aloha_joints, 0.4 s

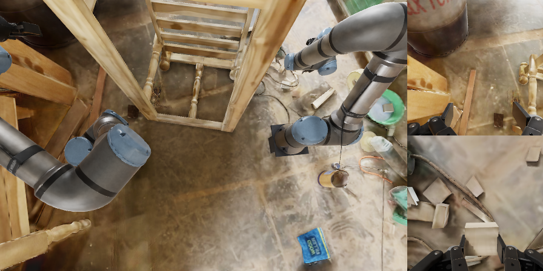R joints -95 -118 -133 -18 90 24, 415 -627 90, 0 0 -100, -48 -88 0, 47. L joints -45 -54 -110 -85 70 41, 378 522 605, 48 -1 -88, 0 -100 2, 88. Camera -151 -25 1229, 20 -1 -98, -10 -100 -1
[-0.778, -0.943, -1.925, -1.492, 1.217, 0.717, 1.00, -1.651, -2.068, -2.326, -0.321, 1.568, 0.423, 0.54]

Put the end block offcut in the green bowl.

[-0.778, -0.943, -1.925, -1.492, 1.217, 0.717, 1.00, -1.986, -1.974, -2.385, -0.358, 1.573, 0.183, 0.08]
